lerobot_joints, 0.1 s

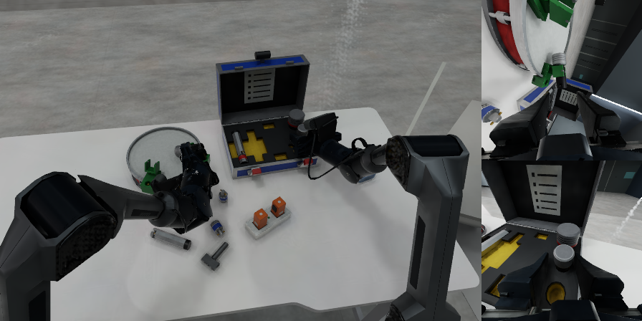R joints -2 127 -64 -34 -41 18, 541 -239 60, 86 35 -37, 37 -93 -2, 43. L joints -49 116 -57 -60 -48 -76, 424 47 121, 94 -7 -35, 35 30 89, 47. Camera -107 13 723, 65 -8 -76, -10 -99 2
{"right_j1.pos": -2.2, "right_j2.pos": 127.3, "right_j3.pos": -64.2, "right_j4.pos": -34.5, "right_j5.pos": -40.5, "right_j6.pos": 18.5, "right_grip.pos": 43, "left_j1.pos": -48.8, "left_j2.pos": 115.8, "left_j3.pos": -57.3, "left_j4.pos": -59.8, "left_j5.pos": -47.5, "left_j6.pos": -75.8, "left_grip.pos": 47}

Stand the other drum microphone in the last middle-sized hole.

{"right_j1.pos": -2.3, "right_j2.pos": 126.9, "right_j3.pos": -64.2, "right_j4.pos": -34.4, "right_j5.pos": -40.9, "right_j6.pos": 18.3, "right_grip.pos": 44, "left_j1.pos": -48.8, "left_j2.pos": 115.8, "left_j3.pos": -57.3, "left_j4.pos": -59.8, "left_j5.pos": -47.5, "left_j6.pos": -75.8, "left_grip.pos": 48}
